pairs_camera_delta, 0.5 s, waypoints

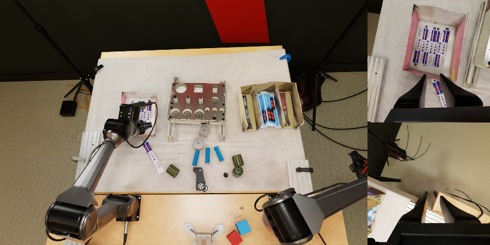R 569 168 739, 37 24 90, 39 84 -38, 28. L -194 26 936, -4 3 100, 98 -22 4, 29. Camera 955, -8 -38 -92

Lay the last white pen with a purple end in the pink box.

R: position x=+0 y=+0 z=+0 rotation rx=+0.0 ry=+0.1 rz=-0.1 grip=+1 | L: position x=+55 y=+90 z=-22 rotation rx=-12.3 ry=-1.4 rz=-18.3 grip=+1
